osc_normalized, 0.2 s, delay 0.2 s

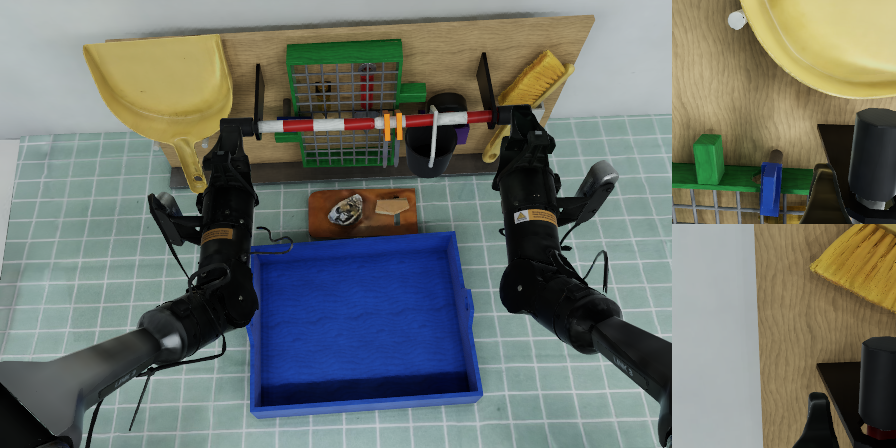R 442 -214 250, 100 -3 -7, -7 2 -100, 50. L 431 145 240, 99 2 -10, 10 -1 99, 51. Camera 12 -9 858, 45 3 -89, 0 -100 -4

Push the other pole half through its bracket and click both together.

[-0.202, 0.012, 0.019, 0.002, 0.002, 0.004, -0.03, -0.201, -0.006, 0.019, -0.013, 0.011, -0.011, -0.04]
